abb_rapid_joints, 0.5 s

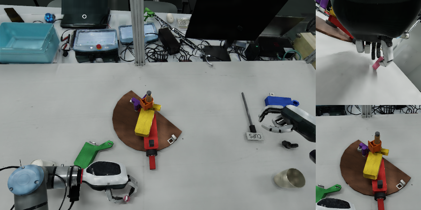R joints 40 -116 127 -193 -66 -37, 460 -506 226, 16 97 -19, 95 -21 -24, 38, tips -29 109 192, -30 162 193, -52 159 185, -19 106 114, -62 116 85. L joints -20 -107 -105 3 105 89, 226 55 50, -84 -47 -28, -48 88 -1, 21, tips -66 -109 174, -63 -151 176, -84 -159 173, -37 -102 119, -79 -117 77. Camera 186 -29 844, 50 -7 -86, -6 -100 5
T_ROB_R: MoveAbsJ [40.0,-116.0,126.9,-192.9,-65.9,-37.0], vmax, fine, tool0;
T_ROB_R: g_MoveTo 38.4;
T_ROB_R: Set_thumb [-29.3,109.0,191.8];
T_ROB_R: Set_index [-30.0,162.0,192.7];
T_ROB_R: Set_middle [-51.5,159.3,185.0];
T_ROB_R: Set_ring [-18.6,106.0,113.9];
T_ROB_R: Set_little [-62.2,116.1,84.8];
T_ROB_L: MoveAbsJ [-19.9,-107.1,-105.5,3.3,104.8,88.6], vmax, fine, tool0;
T_ROB_L: g_MoveTo 20.6;
T_ROB_L: Set_thumb [-65.8,-108.9,174.0];
T_ROB_L: Set_index [-62.9,-150.9,176.1];
T_ROB_L: Set_middle [-83.7,-159.0,172.9];
T_ROB_L: Set_ring [-37.0,-101.9,119.1];
T_ROB_L: Set_little [-79.5,-117.0,76.9];

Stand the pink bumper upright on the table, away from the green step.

T_ROB_R: g_MoveTo 40.1;
T_ROB_R: Set_thumb [-29.3,109.5,191.5];
T_ROB_R: Set_index [-30.1,161.3,192.4];
T_ROB_R: Set_middle [-51.5,159.2,184.9];
T_ROB_R: Set_ring [-18.5,106.1,113.8];
T_ROB_L: MoveAbsJ [-19.8,-107.2,-105.0,2.9,104.7,88.6], vmax, fine, tool0;
T_ROB_L: g_MoveTo 0.0;
T_ROB_L: Set_thumb [-65.8,-108.7,174.2];
T_ROB_L: Set_index [-62.9,-150.8,176.0];
T_ROB_L: Set_ring [-36.8,-102.0,118.9];
